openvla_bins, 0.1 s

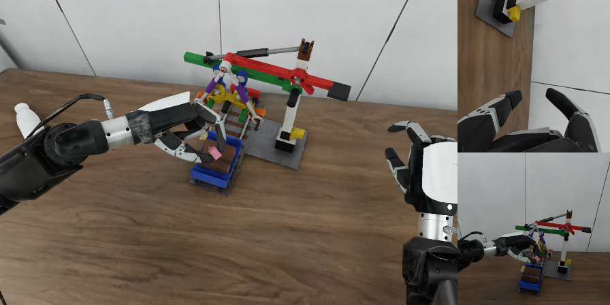R 298 -21 654, -17 -41 90, 1 -91 -41, 29, tips -9 130 178, -6 180 173, -12 129 110, -34 125 105, -51 127 109. L -22 2 605, 69 72 -3, 72 -69 5, 11, tips 50 141 168, 46 173 161, 41 132 105, 62 128 97, 78 128 96. Camera 759, -1 -47 -88

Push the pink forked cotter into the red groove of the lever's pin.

128 128 128 128 128 128 84 128 128 128 128 128 128 128 128 128 128 128 128 128 128 128 128 118 124 119 131 119 0 128 128 128 128 128 128 128 128 128 128 128 128 128 128 128
